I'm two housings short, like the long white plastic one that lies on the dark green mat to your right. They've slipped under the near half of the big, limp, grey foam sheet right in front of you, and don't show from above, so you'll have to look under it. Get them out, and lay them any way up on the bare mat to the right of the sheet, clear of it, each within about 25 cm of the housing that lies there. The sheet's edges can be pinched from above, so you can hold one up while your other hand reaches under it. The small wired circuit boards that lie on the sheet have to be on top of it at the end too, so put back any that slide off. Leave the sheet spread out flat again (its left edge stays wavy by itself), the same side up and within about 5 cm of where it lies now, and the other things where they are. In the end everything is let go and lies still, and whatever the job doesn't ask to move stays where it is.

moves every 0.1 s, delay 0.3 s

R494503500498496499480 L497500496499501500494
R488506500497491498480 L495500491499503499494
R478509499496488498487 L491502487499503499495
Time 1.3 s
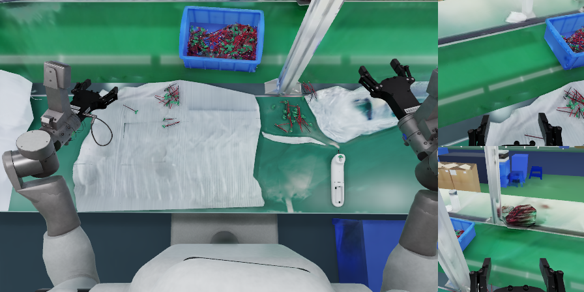C578 R586654332476529593597502524070e593670198 L417683331523556580596500472070e417676204

R470513498495488498500 L489504486499502500500
R466514497495488498500 L490504487498502500500
R466513495496489498500 L491503488
R466513494497490498500 L490503488499502500500
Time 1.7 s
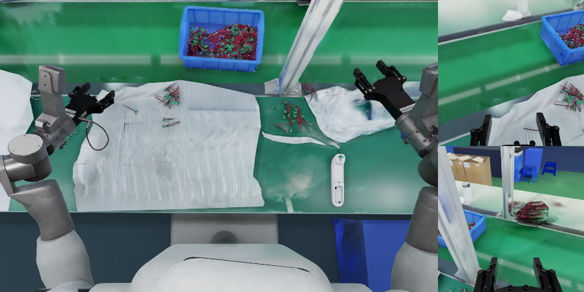C578 R580657331466533588593501536051e597667199 L416683327526557578595499469065e415674201

R465513493497489498500 L491503487
R477509495498493499500 L492502491499501500500
R478508494498494499500 L494503491499502500500
R471511492498492498500 L492503490
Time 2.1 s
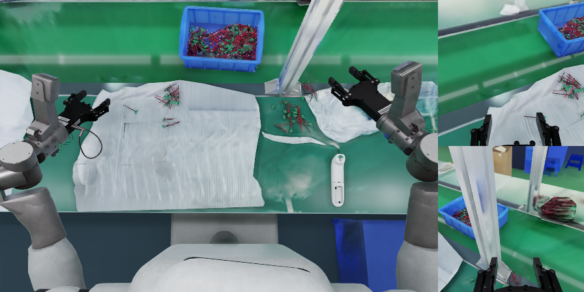C578 R566662329454539580587501550051e600665200 L413684322529558576594498466064e413673197

R465513490497490498500 L490505487499502500500
R477508493498494499500 L493503491
R478507493499494499500 L492503491
R472510490499493499500 L492503489499501500500
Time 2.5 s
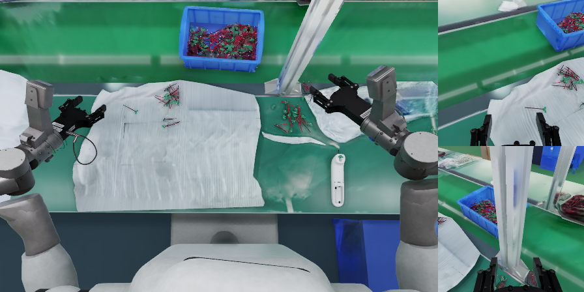C578 R555666325447542573581501559051e602664201 L410685318531558575593497464064e412671194

R465512487498491499500 L491503487499502500500
R477508492498494499500 L493502492
R478507491499494499500 L492503492499501501500
R472509488499493499500 L492503489
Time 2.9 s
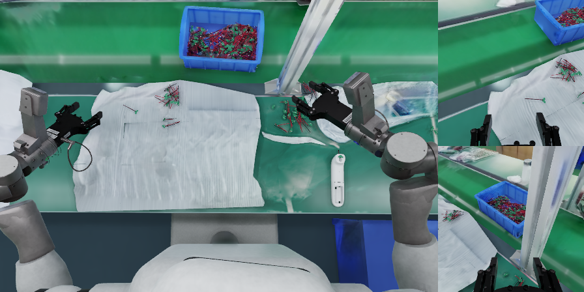C578 R545670321440544567575502566051e602664202 L408686314533559574592496462064e411670191

R466511485498491499500 L490503487499502500500
R478507491499494499500 L494502491
R478506490499495499500 L492502492
R473508487499493499500 L492502489499501500500
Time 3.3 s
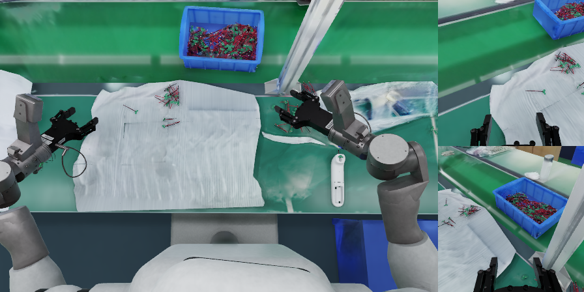C578 R534674316435546560569502573051e603664203 L405687310534559573592497460064e410668188

R467510484499492499500 L490503487499502501500e490488487
R478507489500495500500 L493503491e489488490
R478506488500495500500 L492504490498501501500
R473508485499493499500 L492503489
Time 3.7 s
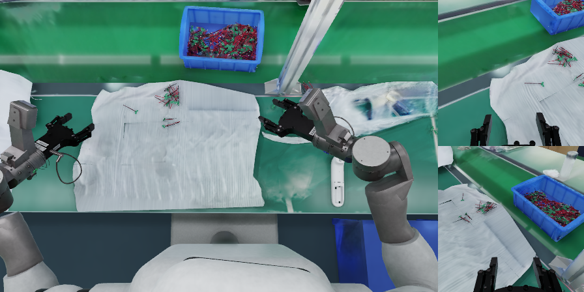C578 R524677311430548553562503579051e602665204 L403687307536560572591496458064e409666185

R467509482499492499500 L490502488499502501500
R478505489499495500500 L493502491e492490491
R479505488499495500500 L492502491e491488491
R474507485500493499500 L491503489499501501500
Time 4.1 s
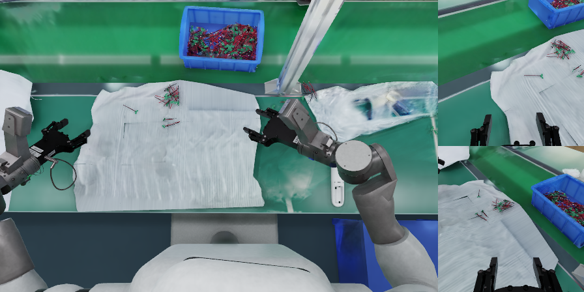C578 R515680305426549546555503584051e602665205 L400688303537561570590496456064e406663181

R468509480500492500500 L489503487499502501500
R478505487500495500500 L493502491
R479505486499495500500 L493502491
R475506483500494499500 L492501489499502500500e490485490
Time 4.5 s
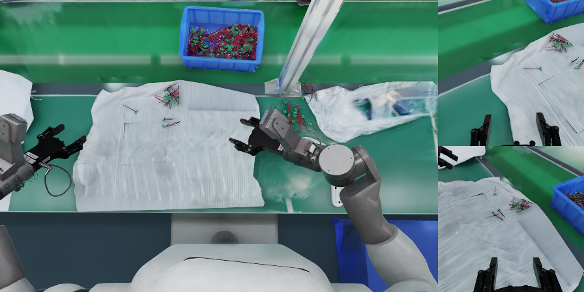C578 R505683299423550539547504588051e600666207 L398689299538561569589496454064e404659177

R469507479500492500500 L490502487e488482489
R479504486500495500500 L491504491
R480505486500495500500 L493503491499501501500
R475507482500494499500 L491500490499502501500
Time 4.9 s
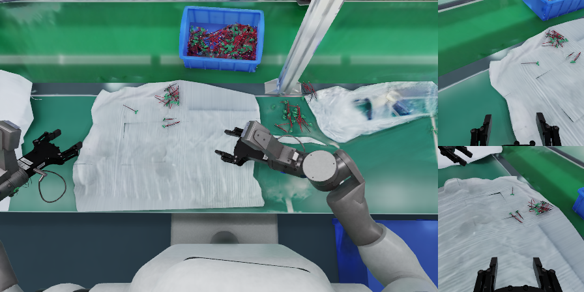C578 R496686292420551532540504592051e598668209 L395689295540561568588496452064e402656175

R470507478500493500500 L489501487e491484491
R480504486500495500500 L493501491499501501500e491483492
R481505485500495500500 L492503490498502502500
R476506481500494499500 L492501489
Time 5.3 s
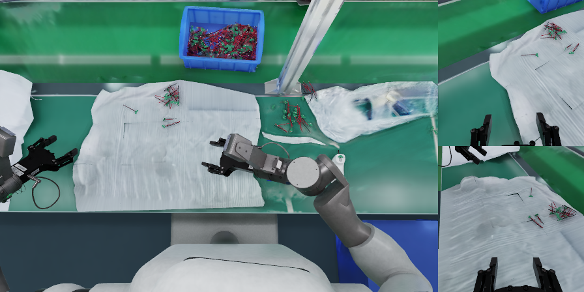C578 R486688284418552526532504595051e596669210 L393689291541562567587496451064e401652172

R471507475500492499500 L490501488499501501500
R481504484500495500500 L493501491e493485494
R481504484500495500500 L492500491499501501500e491482494
R477506479501494499500 L491502488499503502500
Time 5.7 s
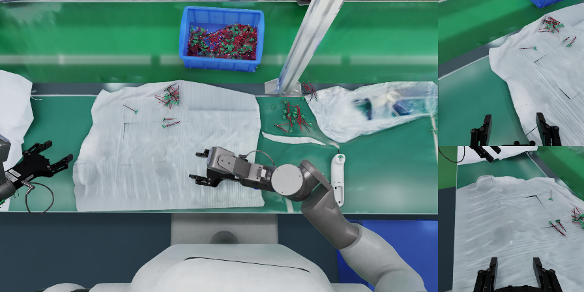C578 R478691277417552519524504597051e593671212 L390689287541564565586497449064e398647169

R472506474501492500500 L490501487
R481504483500495500500 L493501491499501501500
R482504483500495499500 L493500491e492482495
R480505480501494499500 L492499490499502501500e491479495
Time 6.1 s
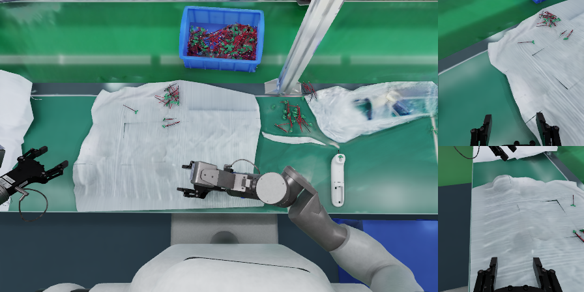C578 R470693268416553512516503599051e589673213 L387689283542565564584498446064e397642167

R479505478501493500500 L490502488498502502500
R483504483501494500500 L493501491
R489502490501496500500 L496500495499501501500
R491502492501496500500 L494500492499502501500e493483498
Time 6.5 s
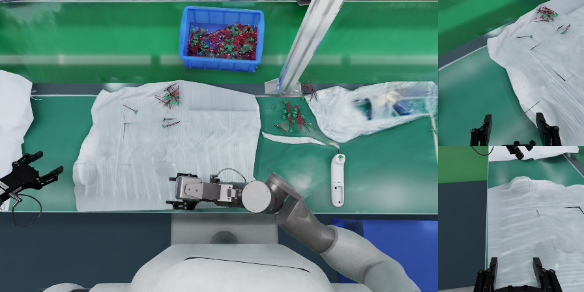C578 R462695260415553506509502600051e586674215 L385689279543566562583498445064e395637165

R492503491501496499500 L492499491499503502500e491478498
R492503491501497499500 L491501489498502503500
R493502493500497500500 L493499492499502502500
R494502495500497500500 L495499493
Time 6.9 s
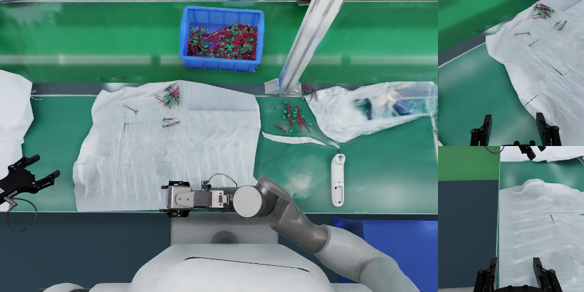C578 R458696256415553501503501600051e584675217 L383689277544566561582498443064e394634164

R495502495 L494499494499501501500e495486500
R495502494501498499500 L495499494499502501500e494485500
R495502495501497499500 L494501493498502502500
R496501497 L496500495
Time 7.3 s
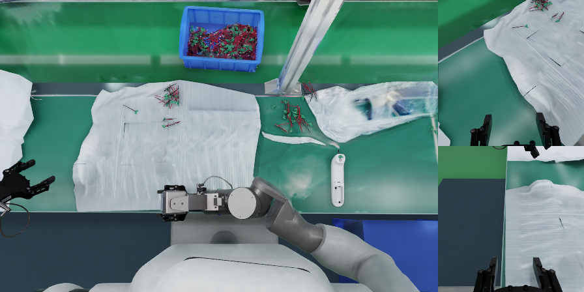C578 R456697253416554498499501600051e582675218 L381688273544568559581499441064e393630164

R498501499 L498500498
hold
hold
hold
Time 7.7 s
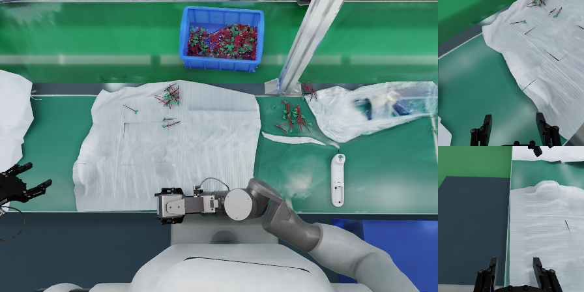C578 R454697251416554496496500600051e581676219 L379688271544570557580500439064e391626163

R499503499
R499506499
R500508499
R500508499
R501508499
R501509499
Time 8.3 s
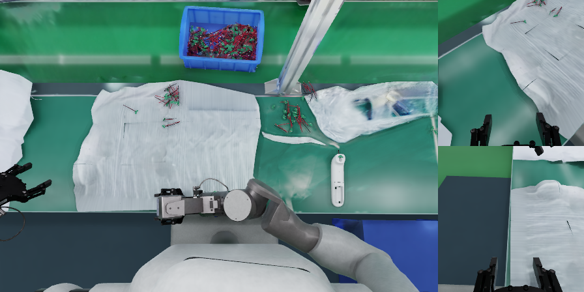C578 R454698251416554496496500600051e581676219 L379688271544570557580500439064e391626163

R501510499
R501510499
R501509500
R501509500
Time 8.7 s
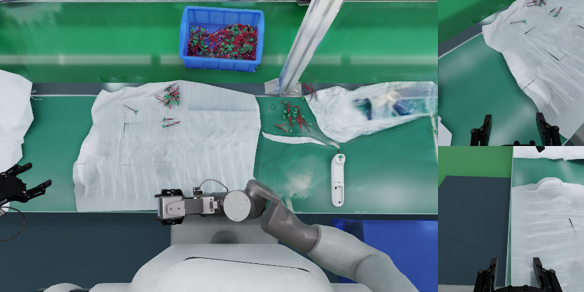C578 R454701251416554496496500600051e581676218 L379688271544570557580500439064e391626163

R501509500
R501509499
R502509500
R502510500
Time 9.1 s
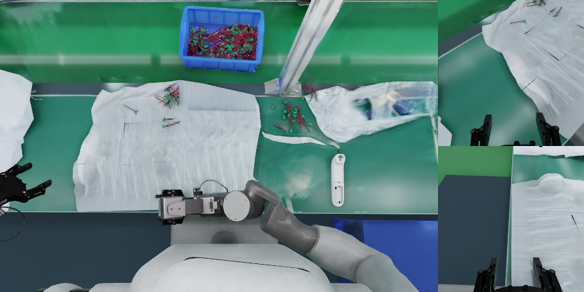C578 R454704251416554496496500600051e582676217 L379688271544570557580500439064e391626163

R501510500
R501509500
R501509499
R501509500
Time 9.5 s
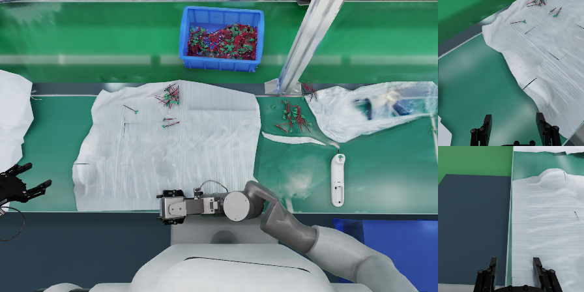C578 R454707251416554496496500600051e582676217 L379688271544570557580500439064e391626163

R501509500
R501509500
R501509500
R500500500500500500500
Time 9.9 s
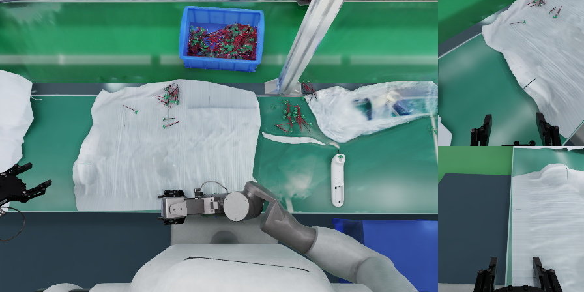C578 R454710251416554496496500600051e582676216 L379688271544570557580500439064e391626163

R500500500
R500500500
hold
hold
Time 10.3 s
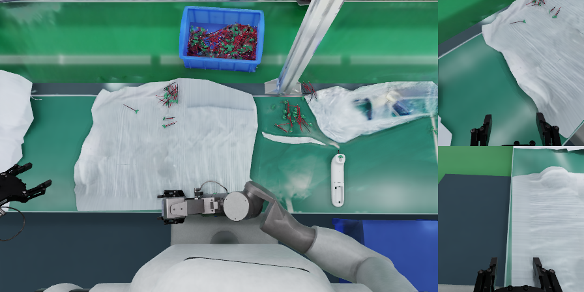C578 R453710251415553496495500600051e582676216 L379688271544570557580500439064e391626163

hold
hold
hold
hold
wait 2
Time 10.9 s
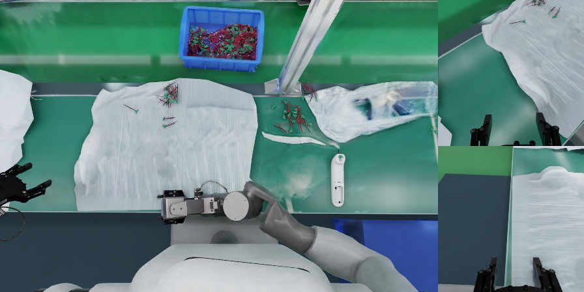C578 R453710251416553496496500600051e581676216 L379688271544570557579500439064e391626163

hold
R501500500500500500460
R501500500500500500460
R500500500500500500461
R500500500500500500480
R500500500500500501493
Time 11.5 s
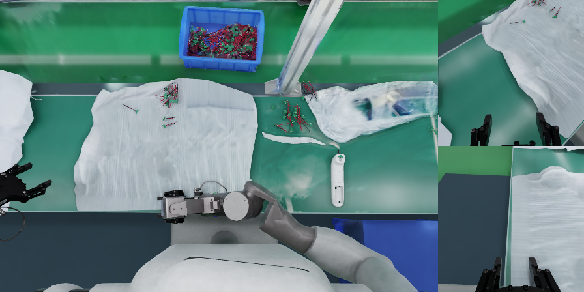C578 R453710251416554496496500600030e581676216 L379688271544570557579500439064e391626163

R500500500500500501493
R501501500500500500492
hold
hold
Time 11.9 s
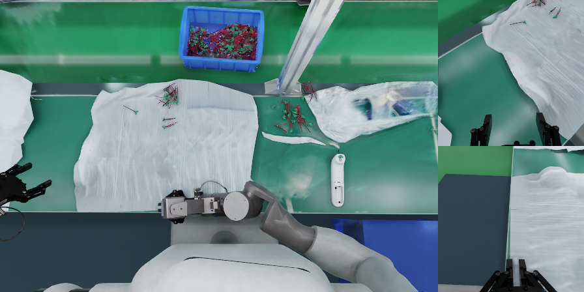C578 R453710251415553496495499600008e582676216 L379688271544570557579500439064e391626163

hold
hold
R500491501496500500492
R500483502492500500492
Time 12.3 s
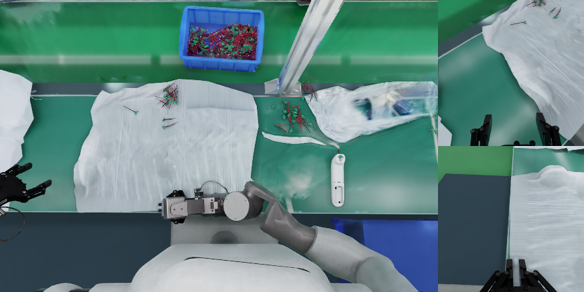C578 R453711251415553496495499600008e582676216 L379688271544570557579500439064e391626163

R498469507488500501493
R498461510485500501492
R497457516484501502493
R497458518484501501493
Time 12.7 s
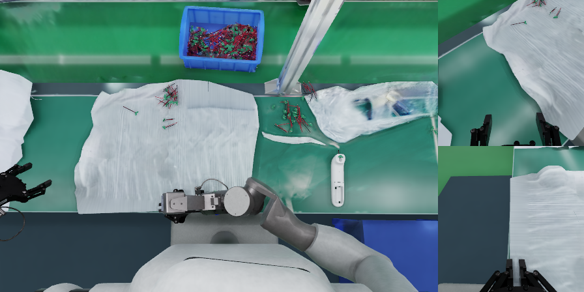C578 R454707251416554491495509599008e580676218 L379688271544570557579500439064e391626163

R497460521484500501492
R497462523484500502493
R498465526483501501493
R499466526483501501493
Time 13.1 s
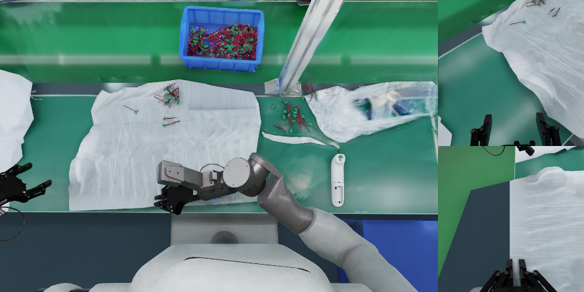C578 R454692255417551478496534594008e574677225 L379688271544570557579500439064e391626163

R498468528483501501492
R498470529483500500492
R498471529483500500493
R502476533482500498492e522459559
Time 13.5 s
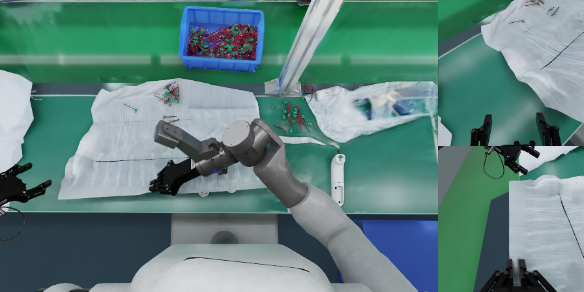C578 R453679263417544466496557582008e567674237 L379688271544570557579500439064e391626163

R503476538481501498492e514458554
R503477539482501498492e507459546
R502482537484501498492
R500484534484500498492
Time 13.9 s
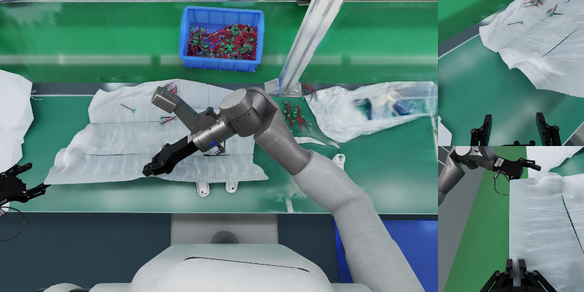C578 R452667272417532455495576564008e568665255 L379688271544570557579500439064e391626163

R499485528486500499493e495465528
R499490523490500499492
R500494518492500499493
R498494513493500499493e494480513
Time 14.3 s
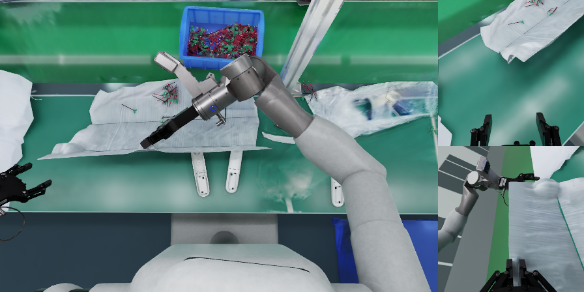C578 R452659286417521448497590543008e568651269 L379688271544570557579500439064e391626163

R499495511494500499493e495480512
R499497509496499499493
R499498508496500500493
R498499506497500499493
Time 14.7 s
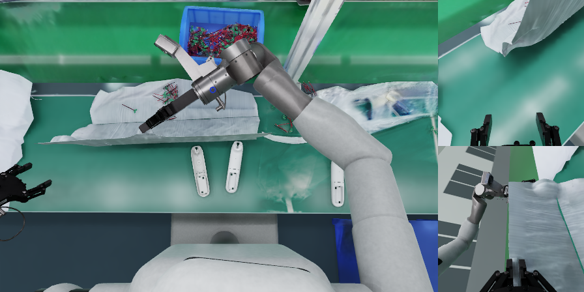C578 R452656293417516446498595531008e566642275 L379688271544570557579500439064e391626163

R499498506497500499493e496484508
R499497506496499500493e495481509
R500500505
R498501502
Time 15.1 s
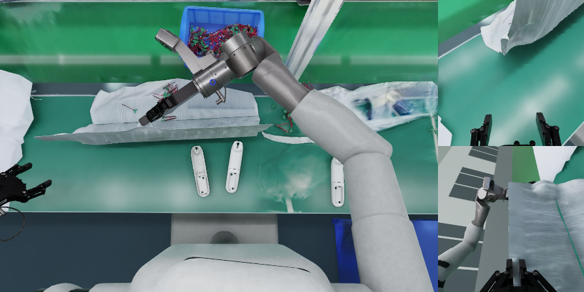C578 R452655296417513445498597526008e564638277 L379688271544570557579500439064e391626163

hold
hold
hold
hold
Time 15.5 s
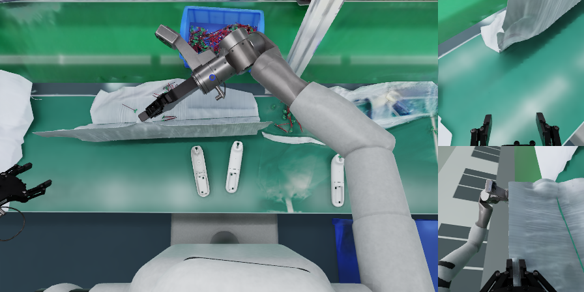C578 R452654298418512445498597523008e563634279 L379688271544570557579500439064e391626163

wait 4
L505500500501505498500
L510500500503509497500
L522502502504512496500
L533502504505514496500e491496510
L529502504504512497500e491493509
L529503502504510498500
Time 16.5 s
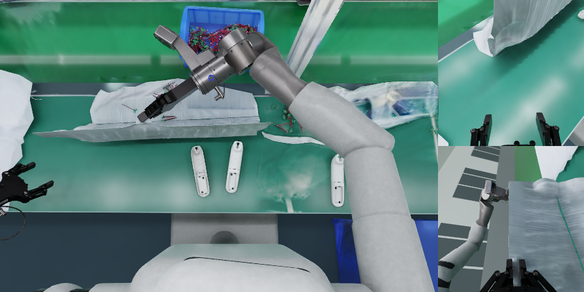C578 R451654297418512444498597523008e562634279 L382688271550567555574500432064e390626165

L534503503505511498500
L539502504506512497500
L524500503503507498500
L524500503504506499500e495494505
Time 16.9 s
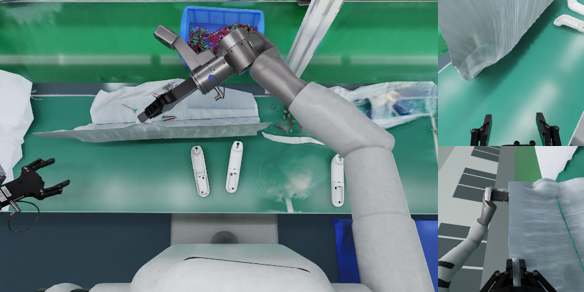C578 R451654297418512444498597523009e562634279 L392689273560562550563502422064e387625168

L532501504506509500500e493494507
L540503502506512500500
L527502502504507499500
L527500503505507499500
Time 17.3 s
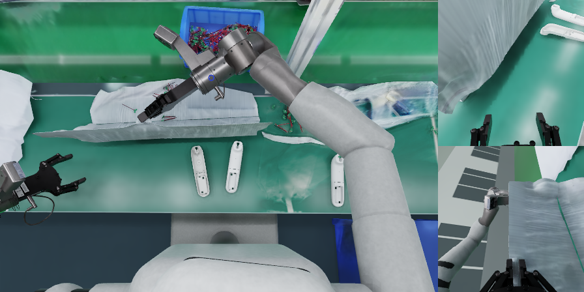C578 R451654297418512444498597523009e562634279 L405689275568557546552508415064e385626170

L533501503507509501500
L540500504508511501500
L527499502505507500500
L526499502505507501500
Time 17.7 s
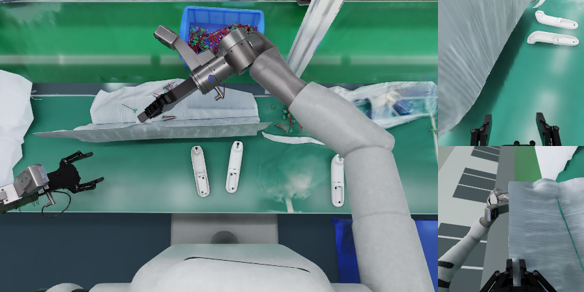C578 R451654297418512444498597523009e562634279 L417690277573555542541515410064e384626173

L532501503507509502500
L539500503508511501500
L539500503509510502500
L540500503509511503500
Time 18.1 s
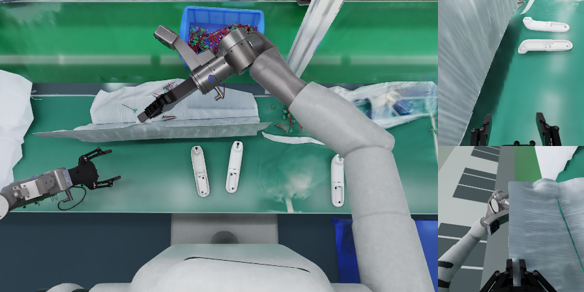C578 R451654297418512444498597523009e562634279 L428691278576553538530523408064e382627176

L536500501508510503500
L536500501509510504500
L538500501510511505500
L532499501508509504500
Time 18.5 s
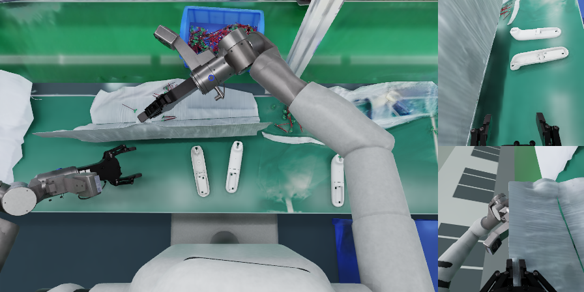C578 R451654297418512444498597523009e562634279 L443692280578553533515536408064e379628182

L531500501508509504500
L535502501510511506500
L528500500507509505500e497505519
L528499500508509506500e500510518
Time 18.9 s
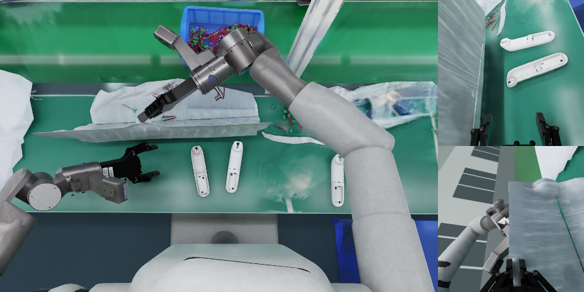C578 R451654297418512444498597523009e562634279 L455693281578555530500547412064e376628190

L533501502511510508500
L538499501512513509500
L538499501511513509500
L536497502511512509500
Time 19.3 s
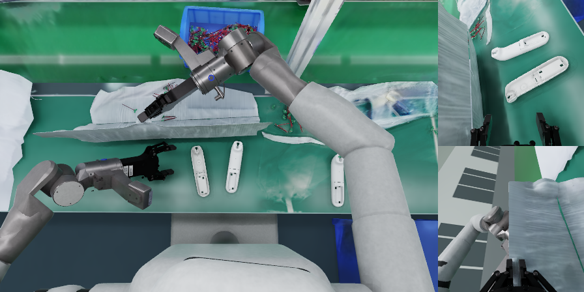C578 R451654297418512444498597523009e562634279 L466695282575561526482556419064e375631199

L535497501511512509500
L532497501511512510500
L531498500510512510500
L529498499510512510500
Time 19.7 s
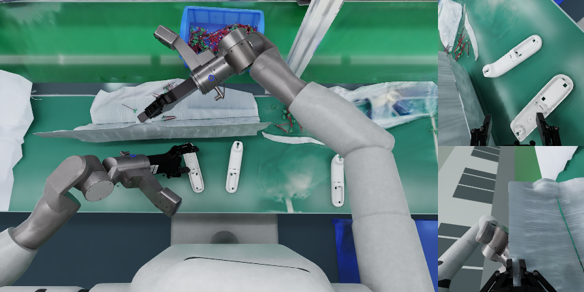C578 R451654297418512444498597523009e562634279 L479697283568570522459562433064e379642207

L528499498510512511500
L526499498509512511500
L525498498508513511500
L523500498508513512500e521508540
